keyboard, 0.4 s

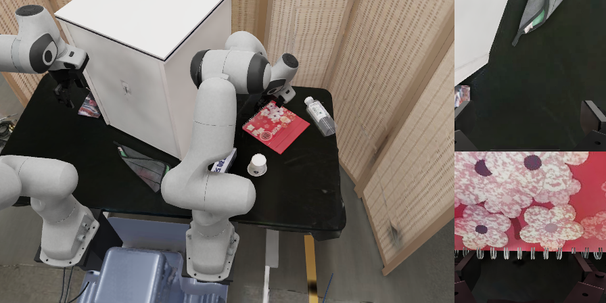R 155 1183 1052, -23 96 19, -66 -1 -76, 70. L -512 876 824, 0 100 2, -13 2 -99, 85. Camera 1200, 0 83 56, 100 0 0

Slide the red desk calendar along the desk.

R> d21 f1 s20 k2 e4 l2
